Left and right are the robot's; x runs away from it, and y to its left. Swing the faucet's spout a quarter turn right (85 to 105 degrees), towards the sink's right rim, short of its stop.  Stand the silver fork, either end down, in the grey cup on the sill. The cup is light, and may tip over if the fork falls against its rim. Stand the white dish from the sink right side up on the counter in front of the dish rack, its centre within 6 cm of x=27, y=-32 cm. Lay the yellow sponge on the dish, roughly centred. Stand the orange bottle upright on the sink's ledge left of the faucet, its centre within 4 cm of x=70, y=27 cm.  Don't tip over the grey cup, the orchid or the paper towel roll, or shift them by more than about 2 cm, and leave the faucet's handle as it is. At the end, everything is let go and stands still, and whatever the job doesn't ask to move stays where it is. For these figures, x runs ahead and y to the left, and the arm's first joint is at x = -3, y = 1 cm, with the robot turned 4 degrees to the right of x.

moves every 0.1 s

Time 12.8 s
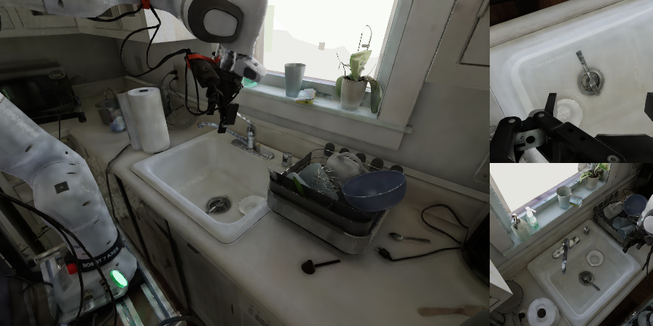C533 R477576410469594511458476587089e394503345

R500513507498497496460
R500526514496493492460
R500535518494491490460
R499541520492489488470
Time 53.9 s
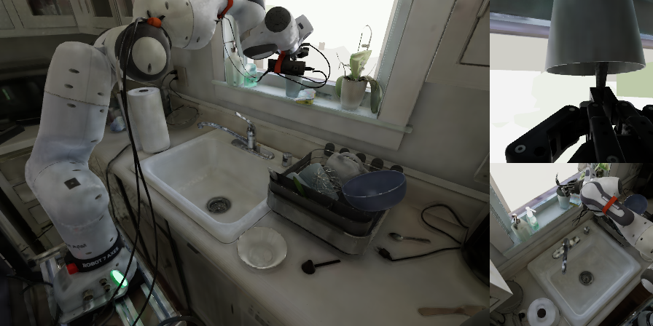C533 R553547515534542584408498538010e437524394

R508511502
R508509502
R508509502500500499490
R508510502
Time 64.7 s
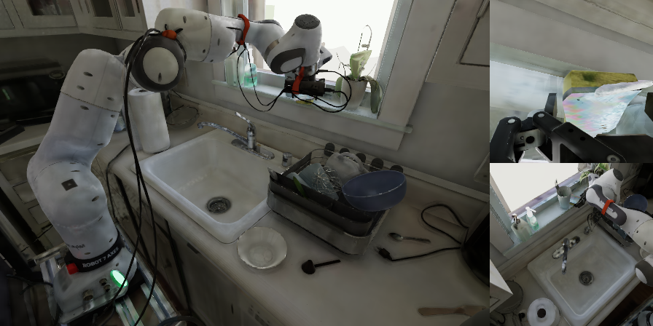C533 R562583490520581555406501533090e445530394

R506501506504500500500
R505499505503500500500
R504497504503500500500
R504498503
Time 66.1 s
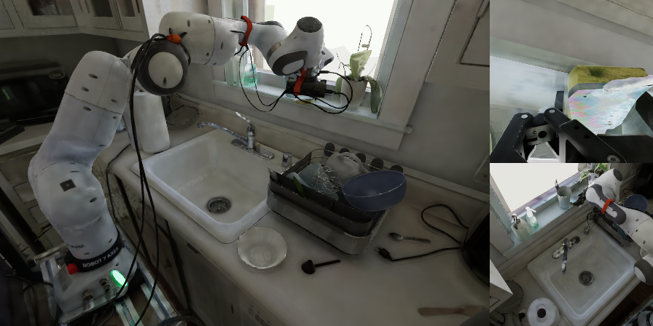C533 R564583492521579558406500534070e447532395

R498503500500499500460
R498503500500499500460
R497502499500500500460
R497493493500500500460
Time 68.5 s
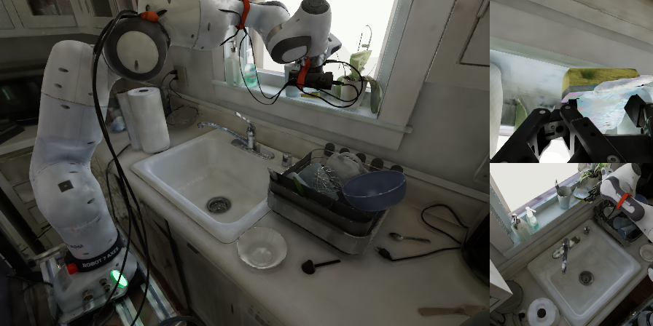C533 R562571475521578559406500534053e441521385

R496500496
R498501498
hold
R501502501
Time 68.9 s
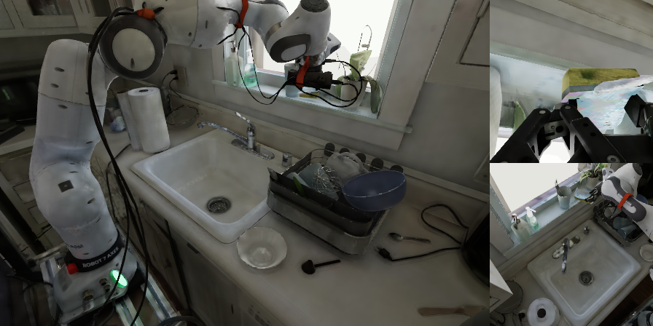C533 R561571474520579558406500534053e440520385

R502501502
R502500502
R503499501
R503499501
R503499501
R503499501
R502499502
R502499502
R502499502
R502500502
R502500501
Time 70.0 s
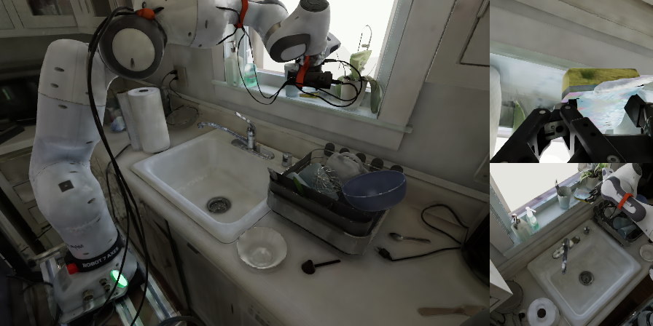C533 R561571474521579558406500533053e440520384

R502501501
R502501501
R496502488
R489503474
R482504461
R479503462
R473501458
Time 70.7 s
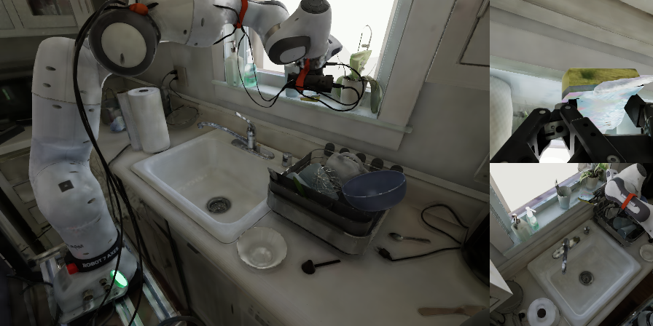C533 R561572468521580556406500535053e438518382

R469501455
R466503451
R469503458
R467504457502499499490
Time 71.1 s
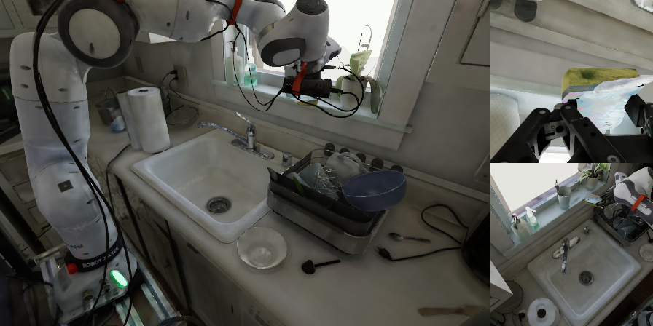C533 R556572455521580556407499536053e431512375

R467504456
R465505453
R469504460
R468503459
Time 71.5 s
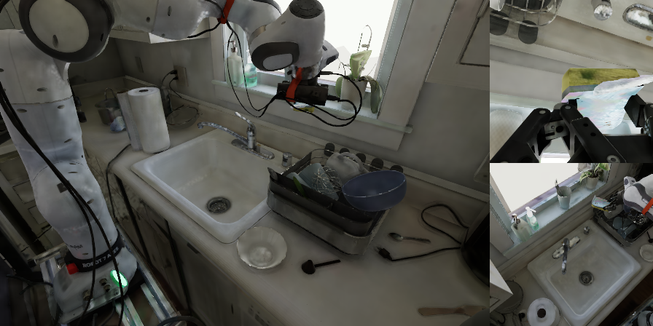C533 R550573444521580557407499536053e424508368

R467503458
R466505454
R469504461
R468504460
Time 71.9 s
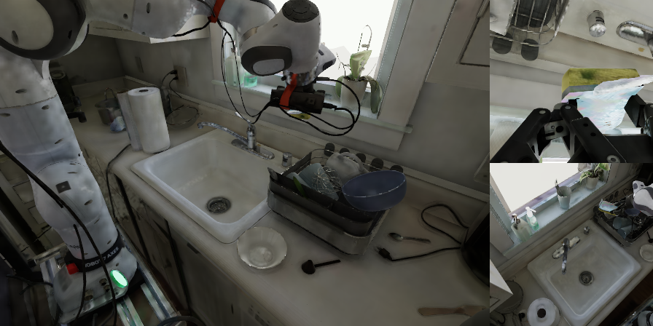C533 R545574433521579557407498536053e418505361

R467504459
R466505455500499498490
R470504461
R469503461
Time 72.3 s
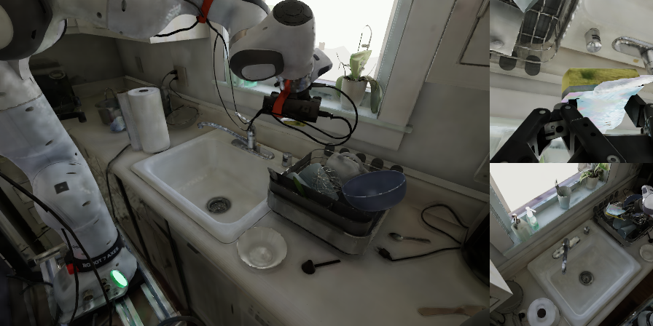C533 R540575423521580556407498537053e412504355

R468504460501498497490
R466505456501498497490
R469504463501498498490
R468505462501498498490
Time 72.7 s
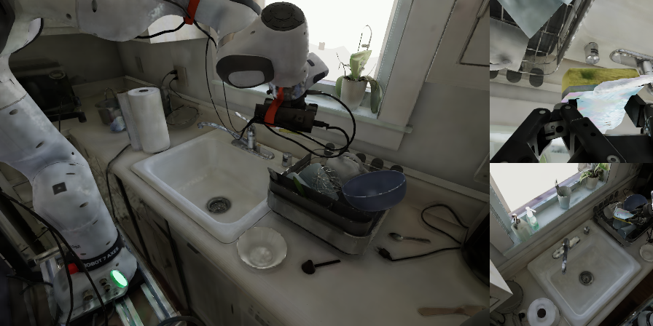C533 R534576410522580556408499538053e405503349

R467506462501498498490
R465508458501498498490
R468506465501497498490
R467507465502497499490
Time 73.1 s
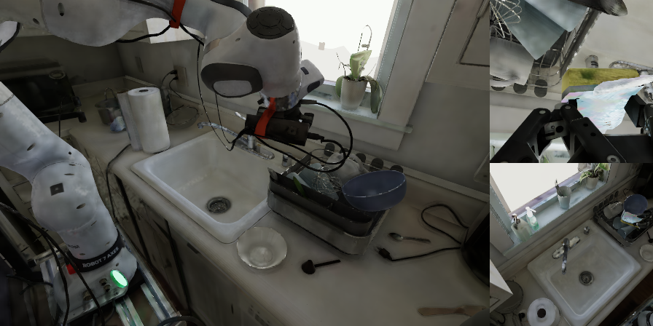C533 R529578399523580556408499540053e398503344

R466509465502497499490
R465512461501497499490
R468511468501496499490
R468513468501496499490
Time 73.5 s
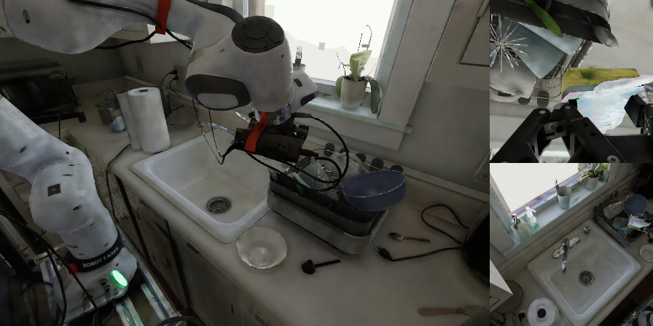C533 R524581387524580555408499540053e393504340

R469515468502496499490
R468518464502497499490
R471515471502497499490
R472518472502497498490
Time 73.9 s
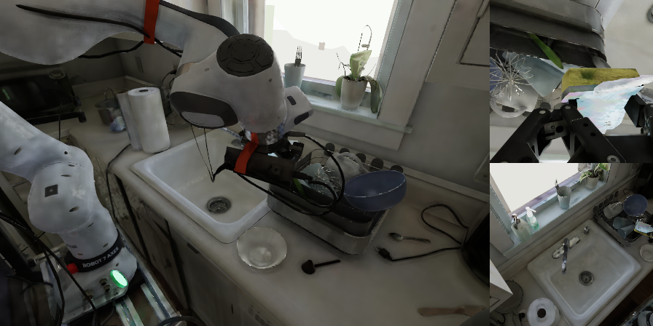C533 R520586377524580555409499541053e388505337

R473522473501496498490
R473527470501496498490
R476523476501497498490
R478525477502497498490
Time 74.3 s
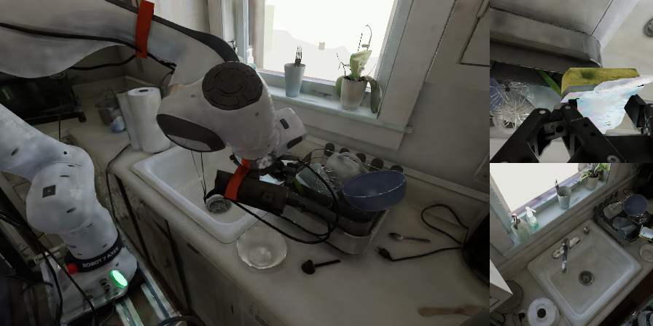C533 R516593367523580555409498540053e386506335

R480528479502497498490
R482534477501497498490
R485529481501498497490
R488532481500498497490
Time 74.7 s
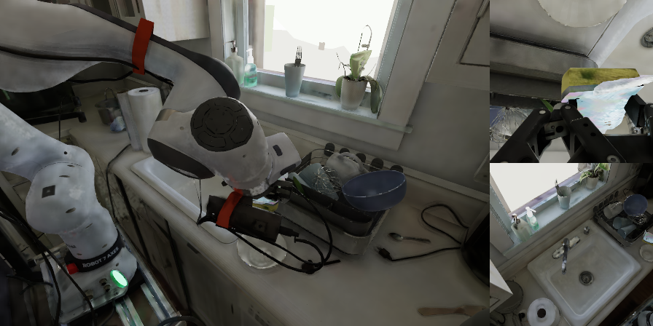C533 R512601360522580556408497540053e386506334

R489535480500498497490
R489540478500498497490
R491533484501499497490
R493535488502499497490
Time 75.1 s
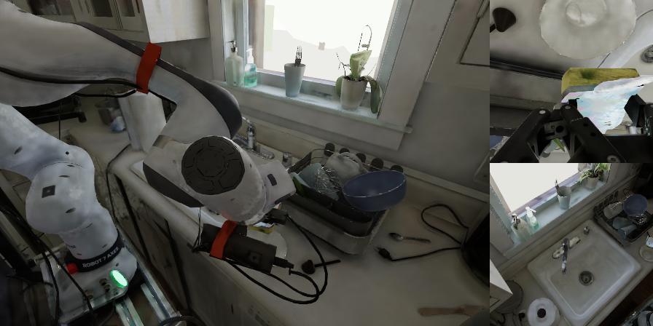C533 R509611352522580555408498540053e390506334

R495537491502499497490
R496540492502499497490
R496542496501499497490
R497539500501499497490
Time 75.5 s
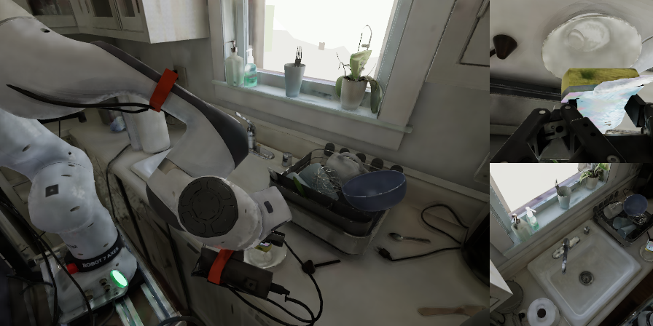C533 R508622348523580556408498540053e396505334

R498534504501498497490
R499529505501498497490
R499523505
R499518504
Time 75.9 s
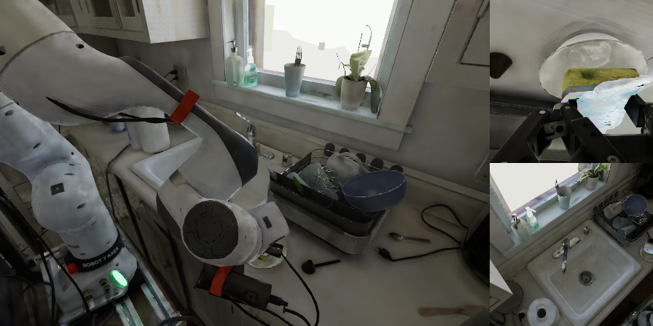C533 R508630348522580556408498539053e404504337

R500514504
R501512504
R501511504
R501511503
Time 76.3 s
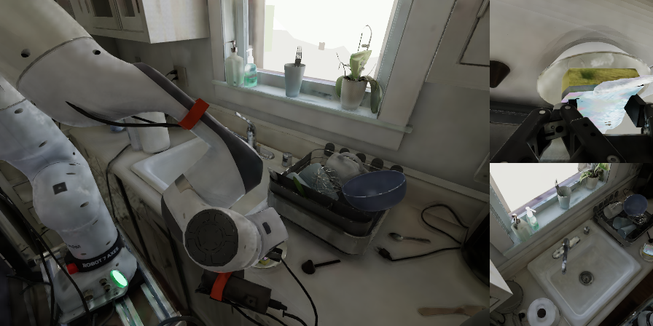C533 R508634348522580556408498539053e408504339

R500511503
R500508503
R500505504
R500502504
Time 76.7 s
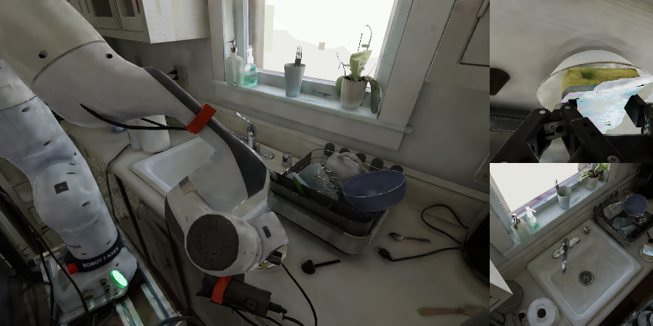C533 R508636347522580556408498539053e411504341

R500500505
R500499505502500497490
R500499505502500497490
R499500505
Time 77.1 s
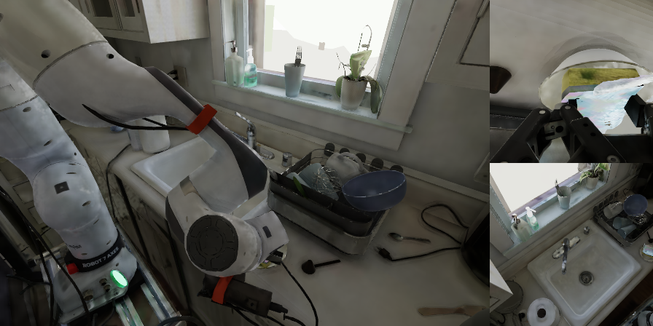C533 R509636348523579556408499539053e411504341

R498500504
R497501503
R497500502
R498500501
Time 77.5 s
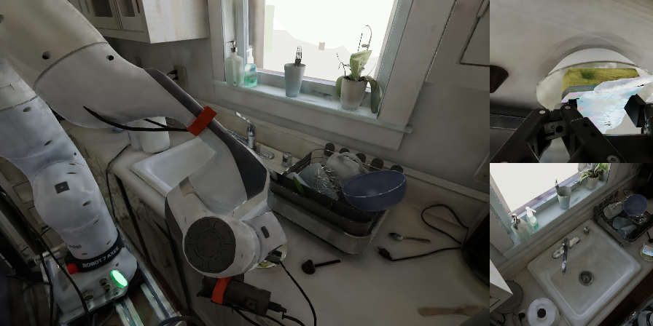C533 R508637348523579557408500538053e411504341

hold
R500498501
R501498501
R501498501
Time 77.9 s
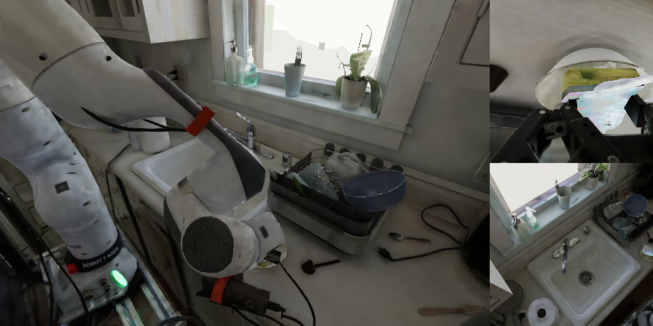C533 R508636349524579557408500538053e410504341

hold
hold
hold
hold
hold
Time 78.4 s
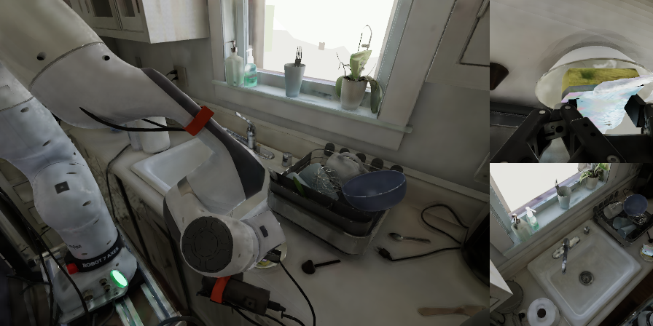C533 R508636349524578557408500539053e410504341

R500501499500500501525
R500501499500500501525
R500501499500500501525
R500501499500500501517
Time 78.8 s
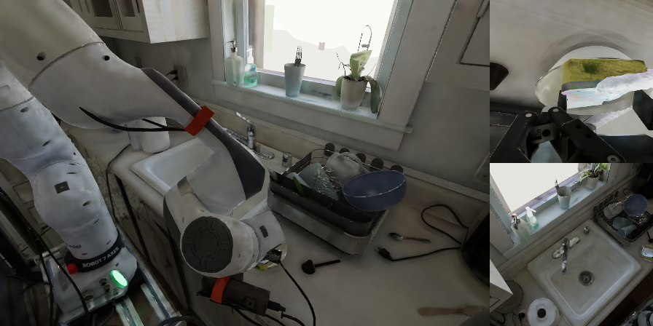C533 R508636349524578557408500539070e410504341

R500501500500500501508
R500501500
hold
hold
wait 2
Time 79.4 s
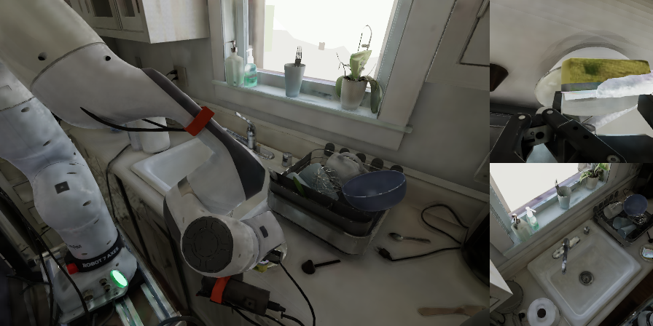C533 R508636349524579557408500538078e410504341

hold
hold
hold
hold
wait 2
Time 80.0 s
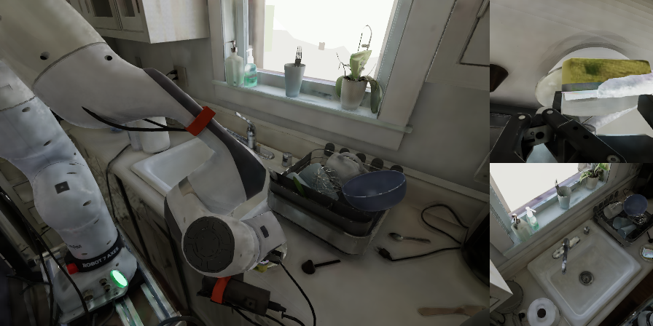C533 R508636349523579557408500538078e411504341

hold
R498476498
R497453497
R491440513499504501500
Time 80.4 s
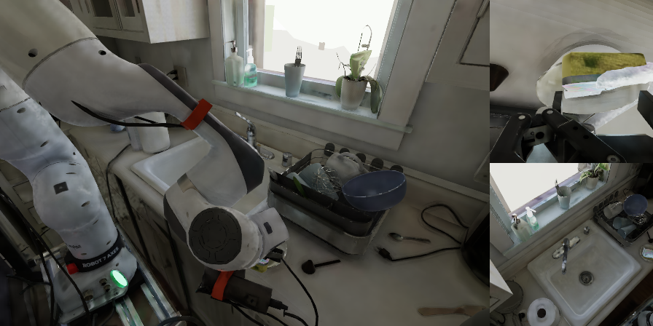C533 R508634348521580556408497538078e409504340

R485433531499509500500
R479443543498511499500
R475458547497511499500
R474471544495511499500
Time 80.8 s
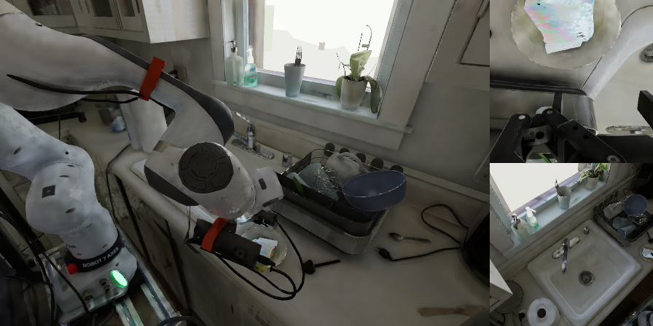C533 R505616361522582553412493547078e387506334

R479483529495509499500
R481487527495509499500
R482487527494509499500
R481485531493510500500
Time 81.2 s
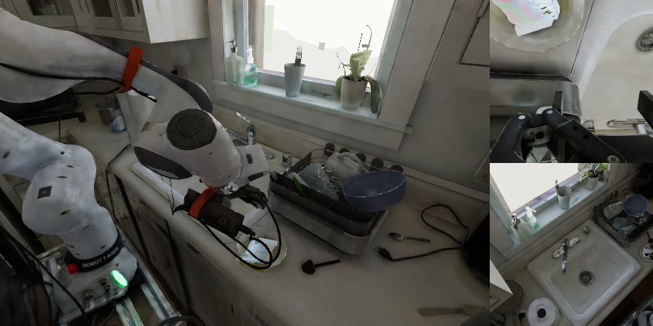C533 R500612372523584550416491554078e377508335

R484488523494508499500
R484488524494509499500
R484489525494510499500
R483488530493510500500
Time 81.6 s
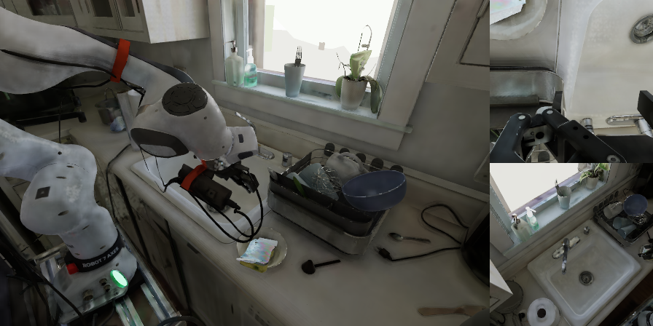C533 R496608383523586545421489561078e371509337

R486491521493508499500
R487492521493508499500
R487493523494509499500
R485492529493510500500
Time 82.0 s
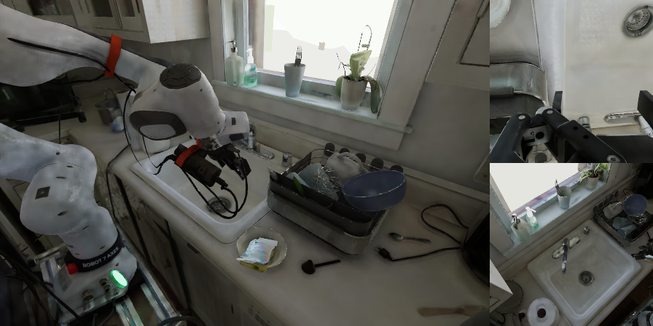C533 R492605394524588540426489567078e367510340

R488494521494508499500e480506515
R488495523494508499500e483506516
R489494525495509500500
R488493532495510501500
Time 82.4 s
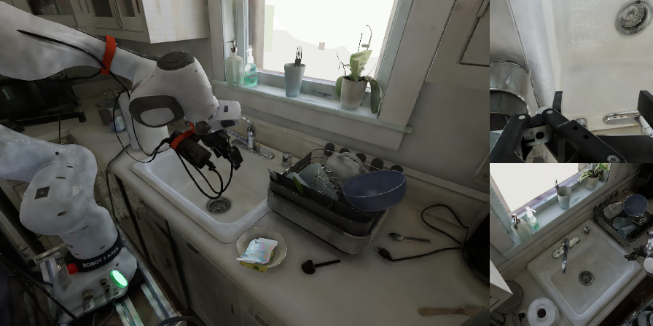C533 R487603404524591535432491572078e364511343

R492493525496508500500
R492494527496507500500
R492495530496508501500
R490495536496508502500
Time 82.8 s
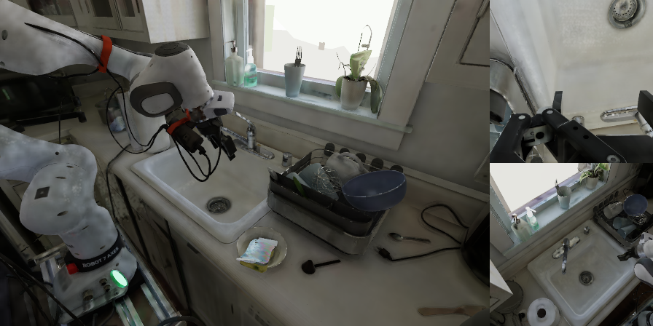C533 R484601414526592530437492578078e363511346

R493497529496507502500
R493499530496507503500
R494500532496507503500
R493500537495508503500
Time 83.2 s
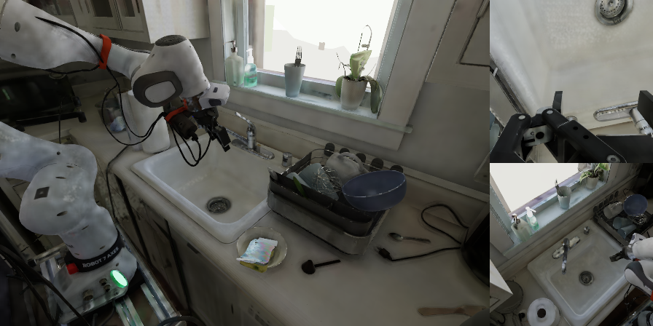C533 R480600425525593527443492582078e364510350

R496500529496506502500
R496500530495506503500
R496500532495507503500
R495500537494508503500
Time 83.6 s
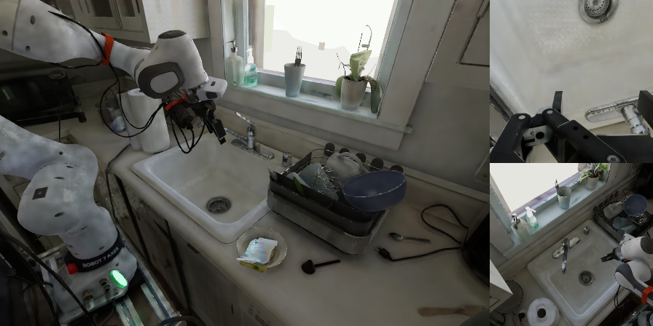C533 R476599437523594524449491585078e367509354

R498501529494506502500
R498501530494506502500
R498500532494507502500
R496500537494508502500
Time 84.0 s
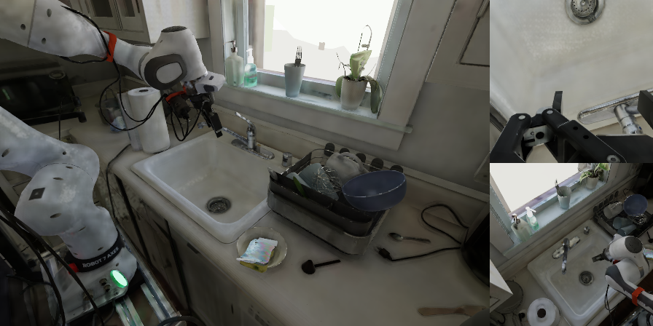C533 R473598447522596520455492589078e371508359

R498500530495506502500
R497500532495506502500
R497500533495506502500
R495500539494507502500
